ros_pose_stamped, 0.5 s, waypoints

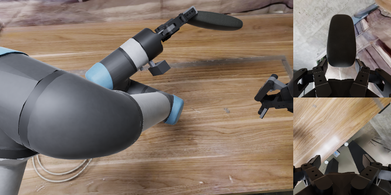R 330 -253 312, 0 -2 -100, -67 -74 2, 85. L 673 -118 307, 53 -82 21, 59 19 -78, 56. Camera 92 37 783, 57 -5 -82, -9 -100 0
right_pose: {position: {x: 0.3303, y: -0.2532, z: 0.3120}, orientation: {x: 0.933, y: -0.360, z: 0.003, w: 0.010}}
right_gripper: {position: 0.0849}
left_pose: {position: {x: 0.6730, y: -0.1178, z: 0.3074}, orientation: {x: 0.021, y: 0.628, z: -0.638, w: 0.445}}
left_gripper: {position: 0.0561}

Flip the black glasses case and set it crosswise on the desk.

left_pose: {position: {x: 0.6316, y: -0.0391, z: 0.3537}, orientation: {x: 0.164, y: 0.404, z: -0.506, w: 0.744}}
left_gripper: {position: 0.0162}
